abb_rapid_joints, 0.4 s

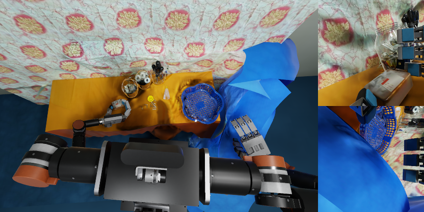R joints 83 -14 17 96 -131 -92 -34, 223 -463 241, 57 -2 -82, -82 -1 -57, 80, tips -101 -52 144, -125 -149 145, -98 -165 142, -70 -181 139. L joints -67 -80 -107 96 -88 -82 12, 395 319 70, 97 25 -6, 26 -94 20, 62, tips -101 55 141, -118 145 144, -79 142 138, -50 153 132. Camera 36 -15 1238, 31 2 -95, 7 -100 0
T_ROB_R: MoveAbsJ [82.8,-13.5,17.3,95.9,-130.9,-92.5,-33.6], vmax, fine, tool0;
T_ROB_R: g_MoveTo 79.9;
T_ROB_R: Set_thumb [-100.6,-51.9,143.6];
T_ROB_R: Set_index [-125.1,-148.6,145.0];
T_ROB_R: Set_middle [-97.6,-165.3,142.1];
T_ROB_R: Set_ring [-69.7,-181.4,139.2];
T_ROB_L: MoveAbsJ [-66.7,-79.9,-106.9,95.8,-88.1,-82.0,12.3], vmax, fine, tool0;
T_ROB_L: g_MoveTo 61.5;
T_ROB_L: Set_thumb [-100.8,54.9,141.3];
T_ROB_L: Set_index [-117.7,144.7,143.6];
T_ROB_L: Set_middle [-79.2,142.4,138.1];
T_ROB_L: Set_ring [-49.6,153.1,132.5];

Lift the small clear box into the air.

T_ROB_R: g_MoveTo 82.3;
T_ROB_R: Set_thumb [-100.5,-52.2,143.5];
T_ROB_R: Set_index [-124.8,-148.1,145.0];
T_ROB_R: Set_middle [-97.2,-164.8,142.1];
T_ROB_R: Set_ring [-69.3,-180.8,139.1];
T_ROB_L: MoveAbsJ [-66.4,-80.5,-106.1,96.2,-89.2,-81.8,11.9], vmax, fine, tool0;
T_ROB_L: g_MoveTo 60.0;
T_ROB_L: Set_thumb [-101.1,54.5,141.4];
T_ROB_L: Set_index [-117.8,144.8,143.7];
T_ROB_L: Set_middle [-79.5,142.9,138.2];
